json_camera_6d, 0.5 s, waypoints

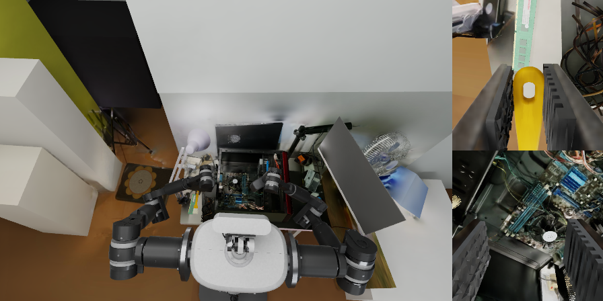R 183 191 1320, -11 35 93, -85 45 -27, 38. L -164 242 1389, -23 54 81, 97 15 17, 14. Camera 1492, -1 -52 -85
{"right": {"position": [0.183, 0.191, 1.320], "rotation": [0.517, 0.820, -0.245, -0.849, 0.455, -0.269], "gripper": 0.038}, "left": {"position": [-0.164, 0.242, 1.389], "rotation": [0.029, -0.828, 0.561, 0.974, 0.150, 0.171], "gripper": 0.014}}

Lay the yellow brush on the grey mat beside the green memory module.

{"right": {"position": [0.182, 0.192, 1.320], "rotation": [0.519, 0.819, -0.244, -0.848, 0.456, -0.271], "gripper": 0.038}, "left": {"position": [-0.177, 0.319, 1.503], "rotation": [0.043, -0.816, 0.577, 0.992, 0.101, 0.069], "gripper": 0.000}}
